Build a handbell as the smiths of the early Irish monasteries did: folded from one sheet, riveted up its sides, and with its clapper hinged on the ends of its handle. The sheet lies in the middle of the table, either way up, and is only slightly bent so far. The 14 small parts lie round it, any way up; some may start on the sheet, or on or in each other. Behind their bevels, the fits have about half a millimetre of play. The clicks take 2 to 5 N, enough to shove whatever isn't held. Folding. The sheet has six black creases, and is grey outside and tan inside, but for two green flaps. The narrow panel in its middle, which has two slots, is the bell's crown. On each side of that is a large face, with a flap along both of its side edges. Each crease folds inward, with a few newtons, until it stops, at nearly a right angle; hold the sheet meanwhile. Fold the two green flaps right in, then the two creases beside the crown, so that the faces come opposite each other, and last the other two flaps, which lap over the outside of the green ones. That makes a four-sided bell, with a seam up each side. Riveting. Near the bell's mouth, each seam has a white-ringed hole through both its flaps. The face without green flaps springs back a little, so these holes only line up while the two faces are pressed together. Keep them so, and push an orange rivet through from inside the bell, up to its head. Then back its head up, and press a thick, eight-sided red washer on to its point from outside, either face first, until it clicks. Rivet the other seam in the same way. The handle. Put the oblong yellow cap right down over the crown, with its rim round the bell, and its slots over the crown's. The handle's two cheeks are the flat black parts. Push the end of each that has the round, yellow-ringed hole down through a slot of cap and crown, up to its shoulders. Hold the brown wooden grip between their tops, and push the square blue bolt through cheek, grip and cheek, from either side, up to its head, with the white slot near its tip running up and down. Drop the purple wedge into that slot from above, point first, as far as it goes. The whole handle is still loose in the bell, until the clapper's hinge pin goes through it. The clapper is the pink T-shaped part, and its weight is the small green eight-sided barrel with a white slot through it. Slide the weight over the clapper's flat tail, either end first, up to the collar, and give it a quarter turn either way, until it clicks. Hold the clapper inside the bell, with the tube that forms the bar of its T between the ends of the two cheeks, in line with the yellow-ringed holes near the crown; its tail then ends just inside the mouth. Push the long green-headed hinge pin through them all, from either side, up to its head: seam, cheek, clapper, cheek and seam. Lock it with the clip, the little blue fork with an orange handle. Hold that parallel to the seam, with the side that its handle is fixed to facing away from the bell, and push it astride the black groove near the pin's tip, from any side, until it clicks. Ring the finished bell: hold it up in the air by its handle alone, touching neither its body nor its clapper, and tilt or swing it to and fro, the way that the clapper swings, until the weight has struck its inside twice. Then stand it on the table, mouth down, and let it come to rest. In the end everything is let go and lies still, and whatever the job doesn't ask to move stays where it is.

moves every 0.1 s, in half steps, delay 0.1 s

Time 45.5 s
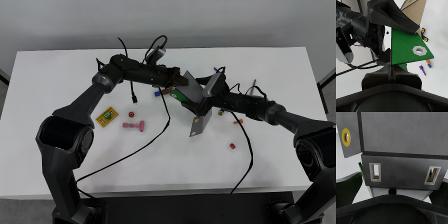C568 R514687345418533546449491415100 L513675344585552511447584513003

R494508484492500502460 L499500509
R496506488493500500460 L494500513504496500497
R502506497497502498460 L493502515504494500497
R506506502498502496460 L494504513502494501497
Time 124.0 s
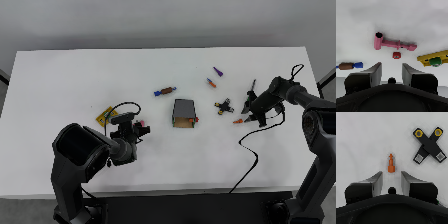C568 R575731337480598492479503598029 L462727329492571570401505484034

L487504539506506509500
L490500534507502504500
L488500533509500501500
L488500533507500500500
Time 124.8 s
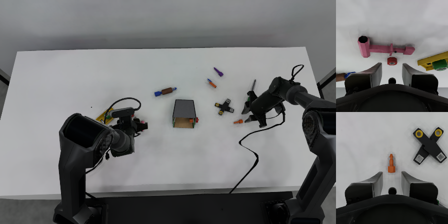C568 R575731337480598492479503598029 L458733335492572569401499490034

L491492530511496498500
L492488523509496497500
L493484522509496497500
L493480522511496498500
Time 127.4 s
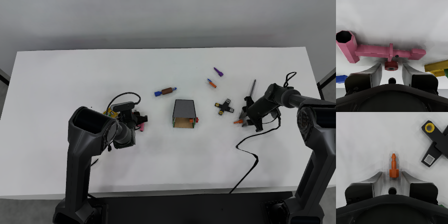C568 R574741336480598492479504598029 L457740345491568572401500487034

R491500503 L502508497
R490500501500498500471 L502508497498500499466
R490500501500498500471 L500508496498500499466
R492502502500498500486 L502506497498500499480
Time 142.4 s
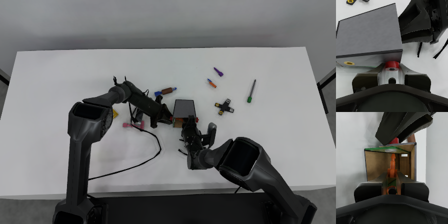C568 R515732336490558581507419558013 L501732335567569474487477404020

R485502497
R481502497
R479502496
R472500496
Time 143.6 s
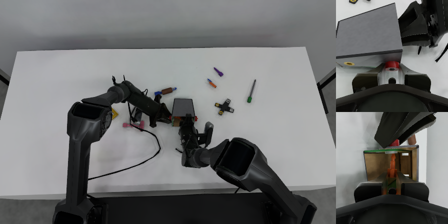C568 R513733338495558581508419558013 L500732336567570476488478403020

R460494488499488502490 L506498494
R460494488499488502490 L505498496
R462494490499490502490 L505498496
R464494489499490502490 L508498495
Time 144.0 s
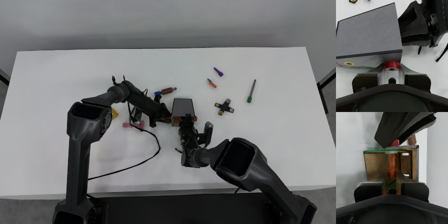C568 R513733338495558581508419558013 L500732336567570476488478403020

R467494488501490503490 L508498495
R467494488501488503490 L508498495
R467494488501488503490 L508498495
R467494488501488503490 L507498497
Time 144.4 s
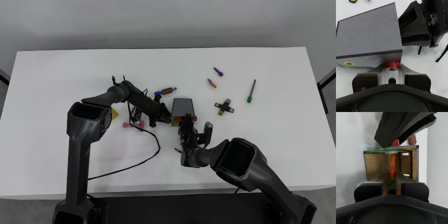C568 R513733338496558581509419559013 L500732336567570476488478403020

R467494488499488502490 L507498497
R467494488499488502490 L508498495
R467494488500488500490 L508498495
R467494488500488500490 L505498496
R467494488500488500490 L505498496
R467494488500488500490 L499498497
R467494488500488500490 L494498498
R467494488500488500490 L489498498
R467494488499488502490 L484498499
R467494488501488503490 L480498501
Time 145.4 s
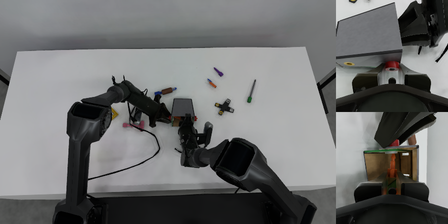C568 R512733338495558581508419559013 L499732336567570475487478403020

R470496491501490503490 L480498501
R477496492499492502490 L486498503
R484496495 L492498505
R487496494 L495498504
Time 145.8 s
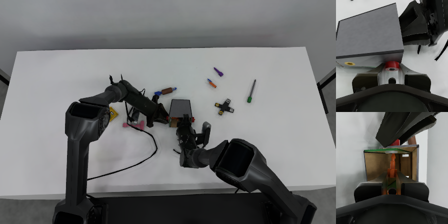C568 R510733338493559581507420559013 L497732336567570474486477404020

R489496495 L495498504
R489496495 L497498505
R491496496 L498500503
R492494497
R492496497
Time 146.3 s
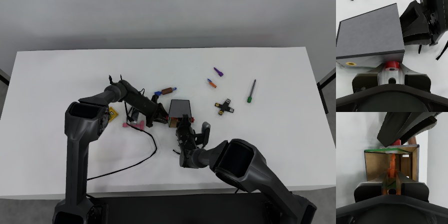C568 R510733337492559581506420559013 L497732336567570474486477404020

R494496498
R494494498
R494496498
R496496500
R494494498
R494494498
R494496498
R496494500
R496494500
R510494499502500501490
R524494499
R535494497
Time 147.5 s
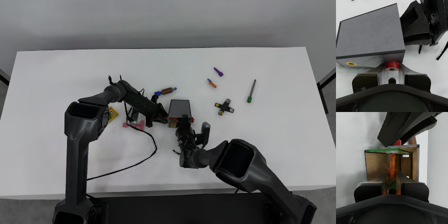C568 R510733337491559580506420559013 L496732336567569474487477404020

R547496497
R553494491502508501490
R556490486502514501490 L489504502
R553488491503516499490 L484504502
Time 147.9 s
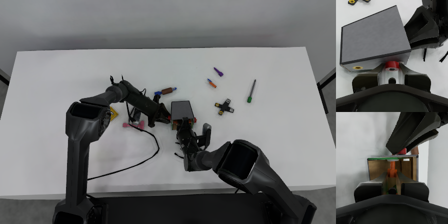C568 R509732333485560579502420561013 L499731336569568474487477404020

R551486495504516500490 L482506503
R552486500504520500490 L483506504
R554486504504522500490 L484508502
R558486506504522500490 L487506501
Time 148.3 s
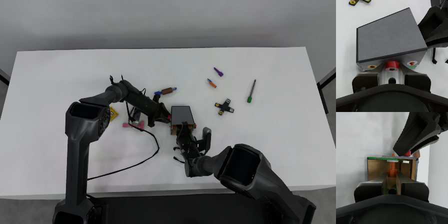C568 R508731328483560578500421561013 L498731336568568475487478403020

R559486507506522499490 L493506500
R561488508506522499490 L496504500
R559488512506522499490
R560490517506522499490
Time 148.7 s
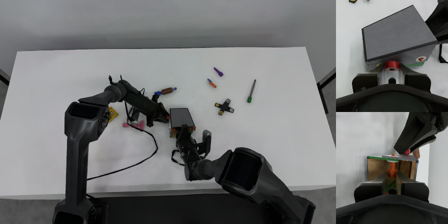C568 R508730325483561578500421562013 L497731336568569475487478403020

R560492522507522500490
R560494524507522500490
R559494526507522500490
R559494526506522499490
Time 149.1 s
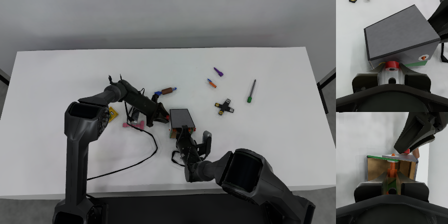C568 R508729324483560578501421561013 L497731336568569475487478403020

R559494526506522499490
R550496522506518499490
R539498518503514499490
R523498512502508501490
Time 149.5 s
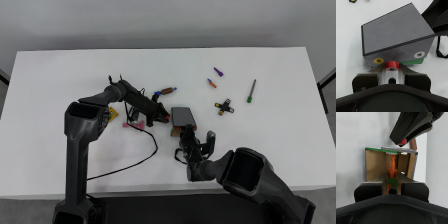C568 R513728326488558580504420559013 L497732336568569475487478403020

R509502504
R504504498
R499504497
hold
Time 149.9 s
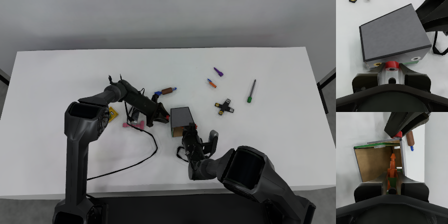C568 R515728328490558581506419558013 L497732336568569475487478403020

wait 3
L502500497
L503500492498498499490
L503500488498496499490
L505500484
L506496487500494500490
L506492490503494499490
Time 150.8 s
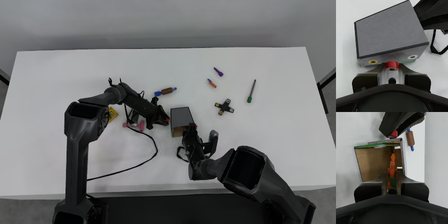C568 R515728328490558581506419559013 L497733334568569474489475404020

L508490491503494499490
L508490491503494499490
L506490490501494498490
L508490488501494498490
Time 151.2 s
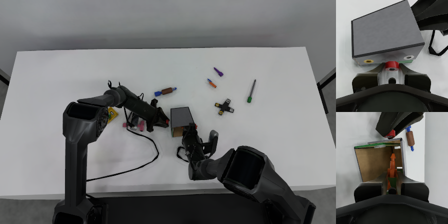C568 R515728328490558581506419559013 L497733332568569477492476403020

L508492488501494498490
L508492488503494499490
L508492488503494499490
L506490487503494499490
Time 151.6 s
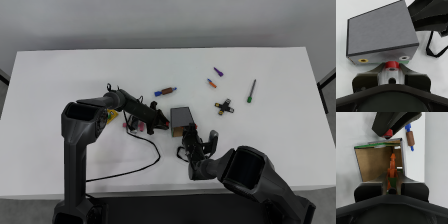C568 R515728328490558581506419559013 L497733329569569479495476403020

L506490487501494498490
L506492487501494498490
L508492488501494498490
L507492485503494499490
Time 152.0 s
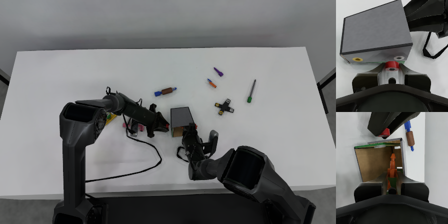C568 R515728328490558581506419559013 L497733327570569481498475403020

L507492485503494499490
L507492485503494499490
L507492493
L507492497
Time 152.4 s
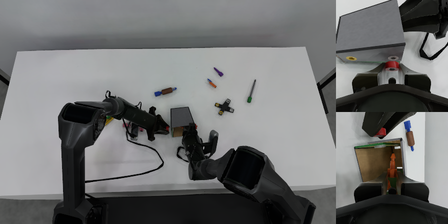C568 R515728328490558581506419559013 L497733325570569483501476403020

L512492500
L514492500
R502502501 L514492500
R502504501500498500490 L510492499
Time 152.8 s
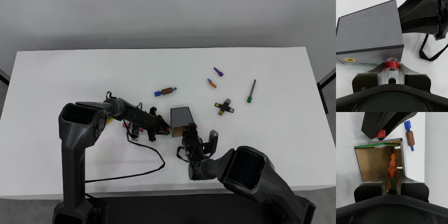C568 R515728327490558581506419559013 L498733325570570484501476403020

R502506501500496500490 L506492502
R502506501500494500490 L506494502
R503504502 L506494502
R504502505501496498490 L506492502
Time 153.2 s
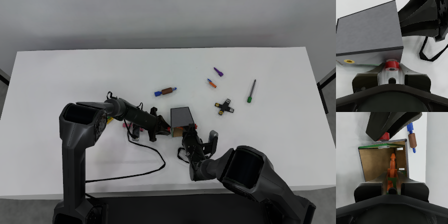C568 R514729327487558580504420559013 L498733325570570484501476403020

R504502505501496498490 L504494500
R504502505502494501490 L502496501
R504502505
R504502505502496501490
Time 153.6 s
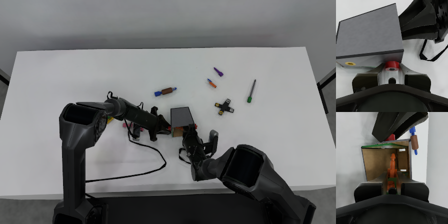C568 R514731326484559579501420560013 L499732325570569485501477403020

R503500507503496499490
R505498508503496499490
R505498508504496500490
R505498508503496502490
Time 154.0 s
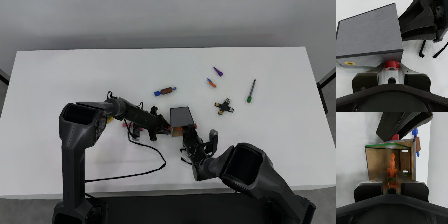C568 R514731326482560578499420560013 L499732325570569485501477403020

R503498507503496502490
R503498507504496500490
R503498507504496500490
R505498508504496500490
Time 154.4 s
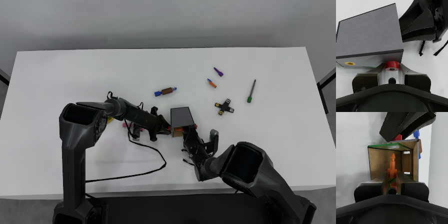C568 R514732326479560578497420560013 L499732325570569485501477403020

R505496508
R505494508
R496494507
R487494506
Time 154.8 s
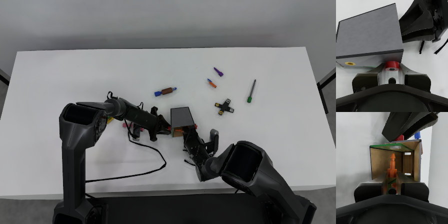C568 R514733326478559577496420560013 L499732325570569485501477403020

R484494506
R486494507
R487494506
R487494506
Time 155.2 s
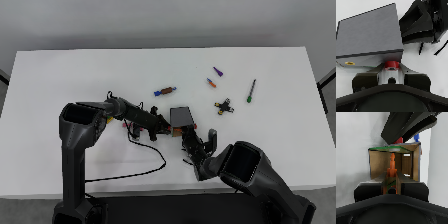C568 R513733326478559578496420560013 L499732325570569485501477403020

R485494505
R486494503
R483496504
R482496503
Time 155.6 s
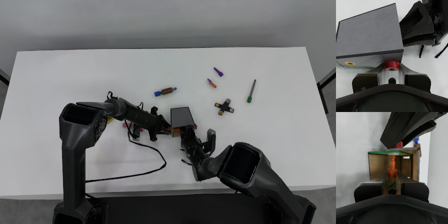C568 R511732326478558578496420559013 L499732325570569485501477403020

R479496503
R477496502
R478496500
R478496500
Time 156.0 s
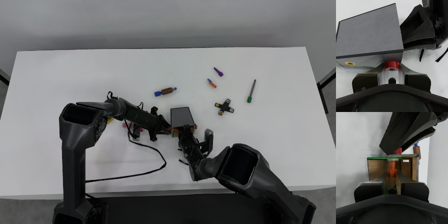C568 R509732327478558578497419559013 L499732325570569485501477403020

R478498500500498500490
R477498499
R478498500
R484498499
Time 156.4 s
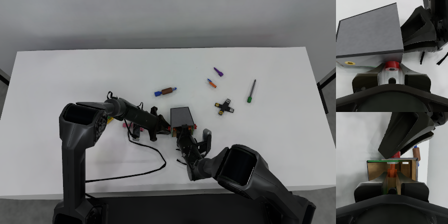C568 R507732327479558579497419559013 L499732325570570485502477403020

R488498500 L503498499
R488498500 L503498499
R488498500
R491498499 L503498499
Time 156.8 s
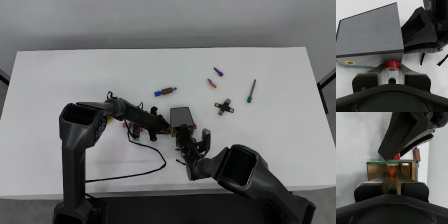C568 R507732327478558578497419559013 L499732325570570485502477403020

R494498498 L503498499
R494498498
R494498498
R494498498
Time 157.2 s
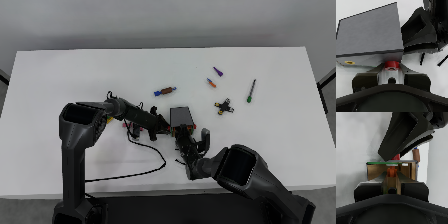C568 R507732327479558578497419559013 L499732325570570485502477403020

R494498498
R494498498
R496498500
R496498500
R496498500
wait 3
R496496500502498501490 L507494497499500497490
R494494498 L511490498499500494490
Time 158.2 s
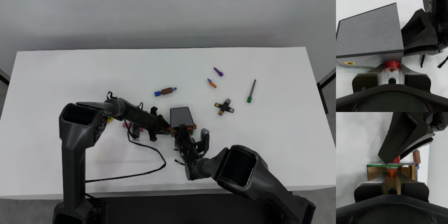C568 R506732327478558578497420559013 L499732325570570485502477403020

R491494499502496501490 L514488497499502494490
R488492497503494502490 L518486495497502493490
R487490499503494502490 L520482494498502492490
R483490496503494502490 L526480493497502491490
R483490496503494502490 L523480494498502492490
R485490497503494502490 L523480494498502492490
R485490497503494502490 L523480494498502492490
R485490497503494502490 L523480494498502492490
R485490497503494502490 L523480494498502492490
R485490497503494502490 L523482494498502492490
R485490497503494502490 L523482494498502492490
R485490497503494502490 L523482494498502492490
R485490497503494502490 L523482494498502492490
R485490497503494502490 L523482494498502492490
R485490497503494502490 L523482494498504492490
R485490497503494502490 L523482494498504492490
R485490497503494502490 L523482494498502492490
R483490496503494502490 L522482492498502492490
R483490496503494502490 L522482492498502492490
R483490496503494502490 L522482492498502492490
R483490496503494502490 L522482492498504492490
R482488495503494502490 L526478493499504490490
R477486495505492503490 L530476491498504489490
R477486495505492503490 L528476490498504489490
R477486495502492504490 L527476491498504489490
R477488495502492504490 L527476491498504489490
R477488495503492502490 L528476490498504489490
R477488495503492502490 L528478490498504499490
R477486495503492502490 L527478491498506506490
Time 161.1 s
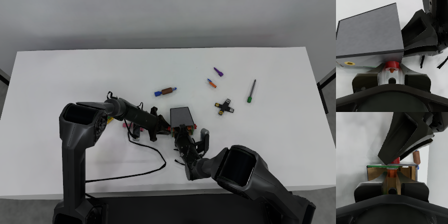C568 R506732327478558578496419559013 L499732325570569484502476403020

R477486495502492504490 L525480490498512499490
R477488495502492504490 L524480492499518487490
R477488495502492504490 L525480490501512477490
R477490492502492504490 L524480489500504471490
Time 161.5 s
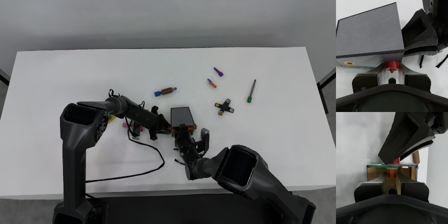C568 R506732327478558578497419559013 L499732325569570482500475403020

R477490492502492504490 L524480489501494477490
R477488492502492504490 L526478488498484484490
R477488492502492504490 L526480488499486497490
R475488494501494506490 L525480490497492508490
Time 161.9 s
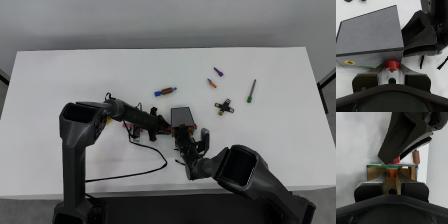C568 R506732327478558578495419559013 L499732325574565486503476403020

R475488494503494507490 L525480490498506511490
R475488494503494507490 L525480487498516511490
R475488494503494507490 L524480489499514497490
R474488493503494507490 L523478491501510484490
